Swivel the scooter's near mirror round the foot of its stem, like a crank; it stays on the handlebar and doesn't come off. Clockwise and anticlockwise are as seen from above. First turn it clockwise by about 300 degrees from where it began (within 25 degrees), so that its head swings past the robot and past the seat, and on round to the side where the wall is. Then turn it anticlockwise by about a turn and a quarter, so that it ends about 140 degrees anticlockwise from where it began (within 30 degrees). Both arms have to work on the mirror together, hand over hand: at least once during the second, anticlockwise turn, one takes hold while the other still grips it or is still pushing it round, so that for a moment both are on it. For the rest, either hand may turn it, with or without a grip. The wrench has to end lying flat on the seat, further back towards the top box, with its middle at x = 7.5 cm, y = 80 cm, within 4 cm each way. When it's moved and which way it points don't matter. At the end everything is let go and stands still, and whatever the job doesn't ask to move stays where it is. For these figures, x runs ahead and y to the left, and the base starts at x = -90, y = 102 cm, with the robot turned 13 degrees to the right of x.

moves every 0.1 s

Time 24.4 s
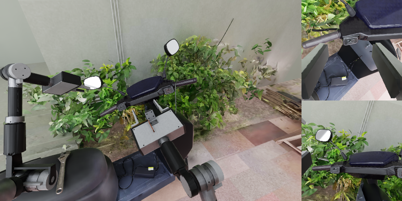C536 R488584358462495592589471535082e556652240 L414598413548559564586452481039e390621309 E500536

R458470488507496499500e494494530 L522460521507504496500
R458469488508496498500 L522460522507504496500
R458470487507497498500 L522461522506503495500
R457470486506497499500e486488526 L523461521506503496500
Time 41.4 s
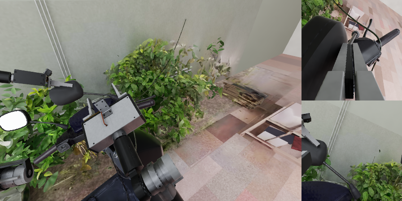C536 R456560343453481586584461537082e547640256 L411575380582540541557452434000e370616299 E500536

L495502508499497500500
L495505511499495499500
L495506512499495499500
L496506512499495499500
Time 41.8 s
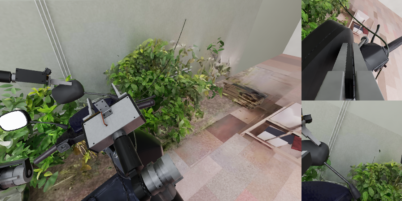C536 R456560343453481586584461537082e547640256 L408576385579540547562451438000e370616299 E500536

L496505510499495499500
L497505510499495500500
L498504512500495500500
L498504513500495499500
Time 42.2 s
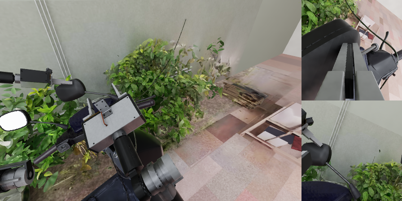C536 R456560343453481586584461537082e547640256 L406577390575539553566451443000e370617299 E500536

L498505513499495499500
L498505511499495500500
L499504511499495500500
L500503513499495499500
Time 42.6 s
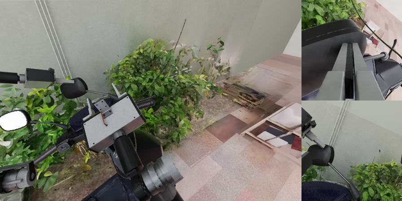C536 R456560343453481586584461537082e547640256 L405579396571539559570449450000e372618299 E500536

L501503513500496499500
L501503513500496500500
L500503512499495500500
L502503512499496500500
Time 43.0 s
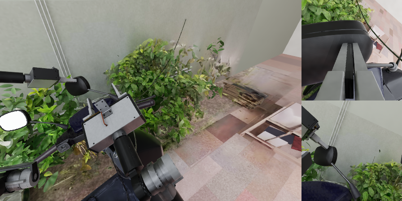C536 R456560343453481586584461537082e547640256 L405580402567539564573449455000e375618299 E500536

L503502513500496500500
L503501513500496499500
L504502513500496499500
L503502512500496500500
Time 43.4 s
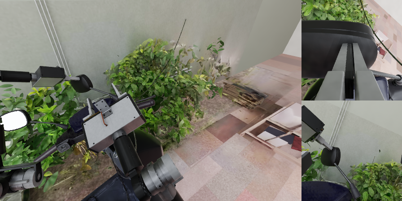C536 R456560343453481586584461537082e547640256 L406581407563539568575448460000e377618300 E500536

L504501511
L505500512499498500500
L505500513499497500500
L506500512500497500500
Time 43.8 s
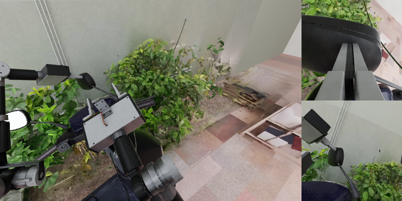C536 R456560343453481586584461537082e547640256 L408581412560539570577448463000e379617302 E500536

L506500510
L507499510
L507498511500499500500
L508498512
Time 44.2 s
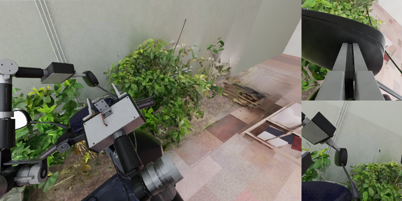C536 R456560343453481586584461537082e547640256 L411581417559539571578448464000e382615304 E500536

L508499511500499500500
L507499510
L508497509
L510497509499499500500
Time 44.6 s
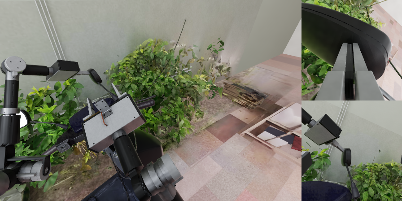C536 R456560343453481586584461537082e547640256 L414580422558539572578448466000e384613306 E500536

L510497509
L510496509
L509497509
L499491505
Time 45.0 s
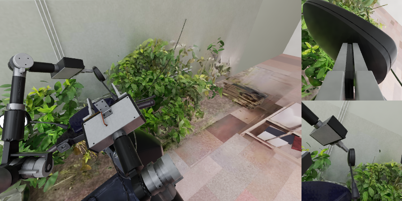C536 R456560343453481586584461537082e547640256 L417579426557540572578448466000e385609309 E500536

L489483502e497488507
L486476505
L487471509
L493482505
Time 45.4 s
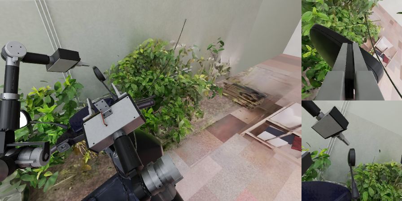C536 R456560343453481586584461537082e547640256 L414569428558540571578448466000e384603312 E500536

L498494501
hold
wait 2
R501499500 L505499503
L509497506499499500500
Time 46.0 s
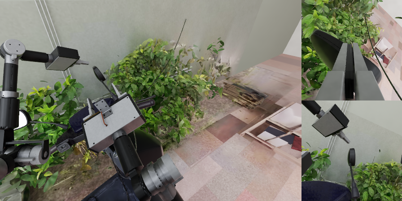C536 R456560343453481586584461537082e548640257 L414569429557540572578447467000e384601313 E500536

Re511497522 L511495507
Re514496529 L509496505
R500497499 L509497504499500500500
L511497505498501500500
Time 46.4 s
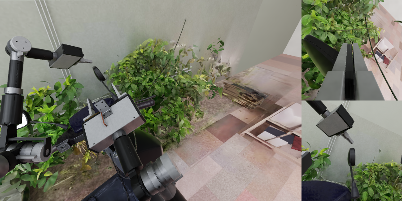C536 R456561343453481586584460537082e550640262 L418568431557541571579447468000e386598315 E500536

R501501500e513494527 L513495505
Re516493534 L509496504499500501500
R501497500 L510498503
L512496503499501500500
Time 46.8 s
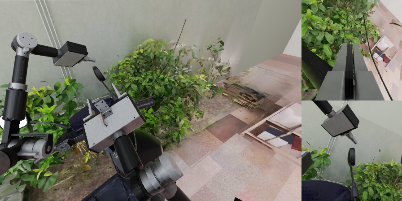C536 R456560343453482586584460537082e553638268 L422566433557543570579447469000e388595316 E500536

Re512492524 L513497503498501500500e500491504
R501501500e514491529 L510497502
R501498499 L510501500499501501500
L513503500498502501500
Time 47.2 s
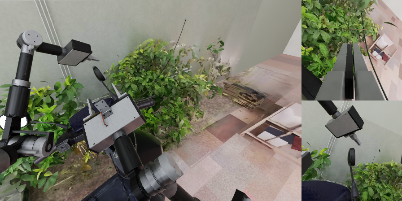C536 R456560343453482586584460537082e555637274 L427566434558545568579447469000e389593317 E500536

Re510491521 L513503500498502501500
Re512490525 L509501500
R501498500 L506506499498501501500
L506511498
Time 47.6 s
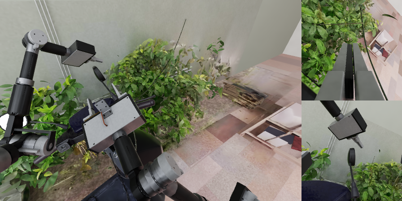C536 R456560343453482586584460537082e557635278 L431568433558547566579447468000e390592318 E500536

R501500500 L506511497498501501500
Re510490521 L505509497
R501500499500499501500e511489522 L498508498498500501500
R501498499 L493510498496500501500e490498500
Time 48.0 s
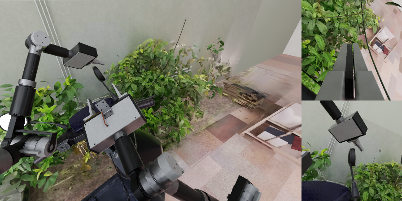C536 R456560343453481586584460538082e560633283 L433572432559550563579447469000e390593318 E500536

L491510497496500501500e489497500
L493507498497500501500
Re506490516 L493505497
Re506490516 L489505496499500501500
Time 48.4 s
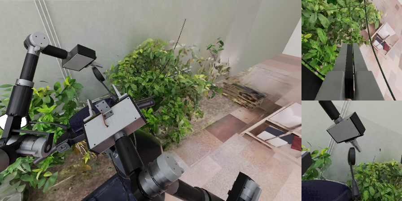C536 R456561343453482586584461538082e561631285 L430575431558553561579447471000e387592317 E500536

L487506496498501501500
L488506495
R501500500 L488505496499500501500
L489505495498501501500
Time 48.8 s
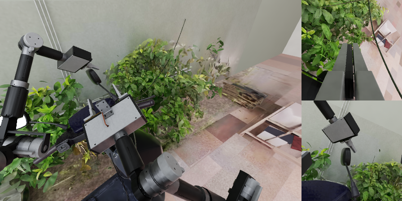C536 R456560343452482586584461538082e561631286 L425577428559555559580447471000e384593317 E500536

L489505493
R500500499e501495506 L488505493498501501500
Re501495506 L489505493
L490504494498501500500
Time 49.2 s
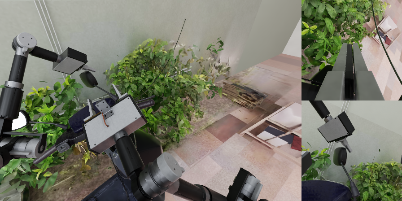C536 R456560342452482586584461538082e562630288 L421578425559557557579447471000e381594316 E500536

L490505492
R500500499 L490504491499501501500
R500499499 L490504491
L490504491498500501500
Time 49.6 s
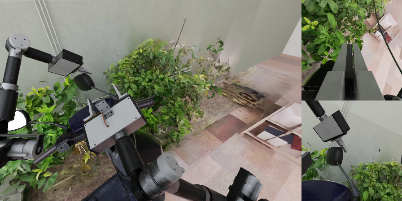C536 R456560342452482586584461538082e562629288 L417580421560559555579447470000e379595315 E500536

L491504491e489502496
R501500500499500500500 L492503490499501500500e489504495
R501500499 L491503489
L491503489
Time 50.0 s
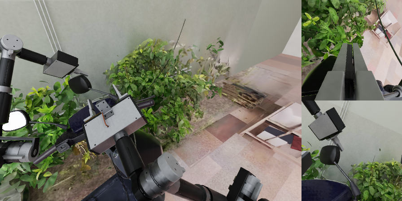C536 R457560342452482586584461538082e562629288 L413580417560560553579447470000e375597313 E500536

L492503489
L493503490499501501500
R500499500 L494502489500502500500
R500499499 L494501487
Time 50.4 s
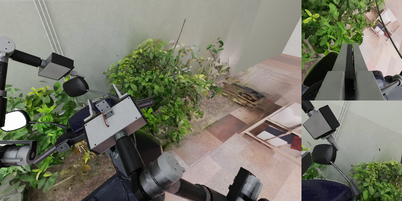C536 R457560342452482586584461538082e562629288 L411581412561560552579447469000e373599311 E500536

L494502487500501500500
L494502488500502500500
L495501489501502500500
R501499500 L496501488501502500500
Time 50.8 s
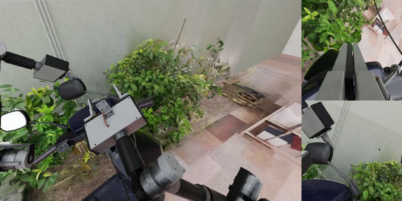C536 R457560342453482586584461538082e562629288 L409581407562559552578447467000e371602309 E500536

L497500487501503500500
L497500486501503500500
R500500499 L497500486501503500500
L497500488501503500500
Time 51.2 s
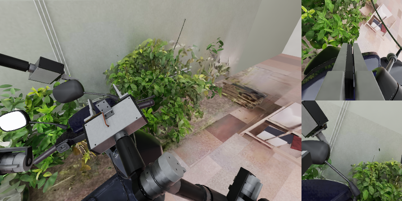C536 R457560342452482586584461538082e562629288 L407581401565558550576447462000e370605307 E500536

L498498488502503499500
L499498487502503499500
L500498487501503500500
R500500499500499500500 L500498487501503500500
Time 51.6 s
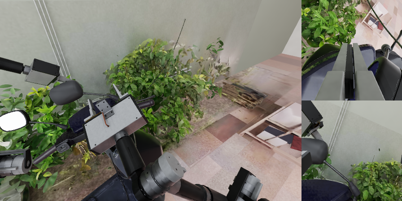C536 R457560342452482586584461539082e562629288 L407580395568556548574447458000e369607306 E500536

R501499499 L500498488502503499500
L501497488502503499500
L502496487502503499500
L503496487502504499500
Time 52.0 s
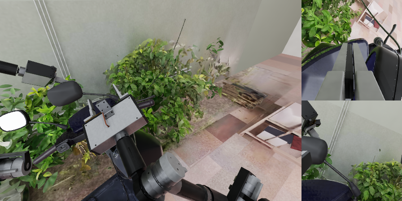C536 R457560341452482586584461539082e562629288 L408578390571554546571448452000e368609304 E500536

L503496487502504499500
L502496488502503499500
L503495489503503499500
R500499499 L505494489503504499500
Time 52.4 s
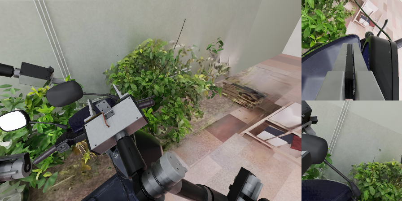C536 R457560341452482586583461539082e562629288 L409576384574551544567449447000e368610303 E500536

L506495489503505499500
L505494489503505499500
L505495490503504499500
R501500500 L506494491503504498500
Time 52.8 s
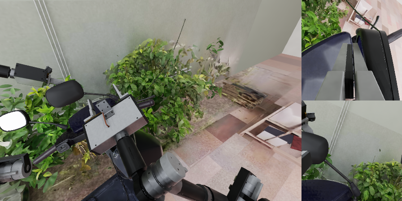C536 R457560341452482586583461539082e562629288 L410574380577549542564451441000e368611302 E500536

L507493490503504498500
R500499499 L508493490503504499500
L508494490503504499500
L507494491503504498500
